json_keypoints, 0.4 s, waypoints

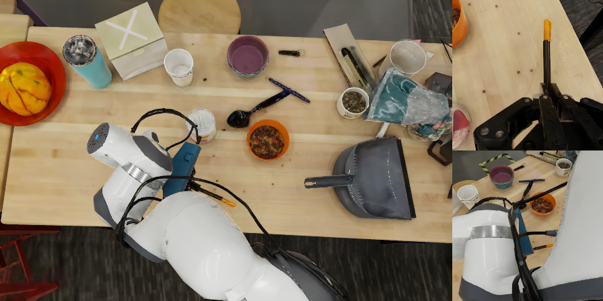R 446 232 66, -19 -50 -84, -92 40 -3, 9. Camera 303 148 1130, 22 0 -98, -1 -100 0
{"arm": {"points": [468.7, 292.7, 167.1, 459.5, 226.7, 66.3, 433.3, 238.1, 65.3]}}

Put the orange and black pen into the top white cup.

{"arm": {"points": [454.4, 257.4, 373.5, 460.6, 228.5, 256.7, 444.0, 239.6, 254.8]}}
